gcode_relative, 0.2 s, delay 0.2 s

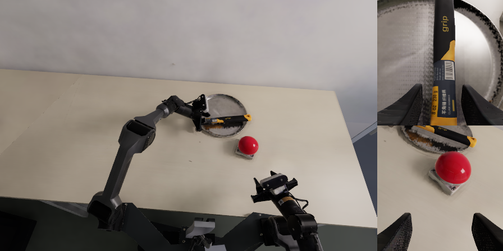R 162 -254 147, 78 22 -59, 40 -90 19, 61. L 469 -44 39, 13 -75 -65, -99 -16 -1, 40. Camera -112 27 959, 50 2 -86, 8 -100 2

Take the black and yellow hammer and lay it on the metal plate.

T1 G91 G1 X0.0 Y0.0 Z0.0 A0.0 B0.0 C0.0 S61.9
T2 G91 G1 X-1.7 Y9.8 Z31.3 A-0.5 B-0.3 C-0.1 S61.5
